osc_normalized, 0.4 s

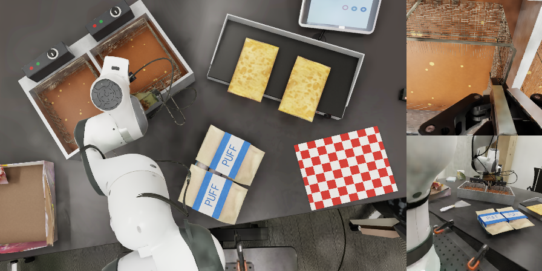R 748 324 110, 35 23 -91, -60 80 -3, 5. Camera 451 -1 1072, 13 5 -99, 1 -100 -5

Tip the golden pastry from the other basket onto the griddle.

[0.000, 0.000, -0.039, 0.000, 0.000, 0.000, 1.00]
